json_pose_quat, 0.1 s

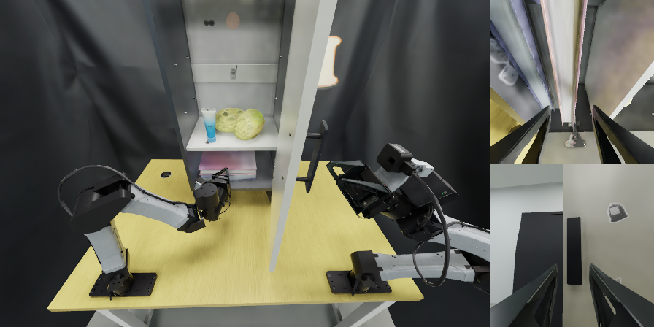R 11 -186 491, -3 85 53, 100 3 1, 47. L 308 64 222, 98 -21 2, -1 3 100, 60. Camera -250 -5 723, 79 -1 -61, -1 -100 0
{"right": {"position": [0.011, -0.186, 0.491], "rotation": [0.625, -0.338, -0.351, -0.610], "gripper": 0.047}, "left": {"position": [0.308, 0.064, 0.222], "rotation": [0.560, 0.539, 0.448, 0.442], "gripper": 0.060}}

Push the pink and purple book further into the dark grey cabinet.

{"right": {"position": [0.014, -0.166, 0.497], "rotation": [0.619, -0.345, -0.348, -0.614], "gripper": 0.046}, "left": {"position": [0.288, 0.068, 0.213], "rotation": [0.530, 0.566, 0.442, 0.451]}}
